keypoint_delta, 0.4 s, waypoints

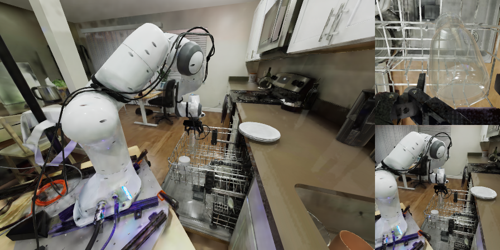R 53 524 838, 2 100 3, -97 1 24, 83. Camera 357, 0 45 89, 100 0 0

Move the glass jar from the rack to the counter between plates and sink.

R500524503509499500501502505
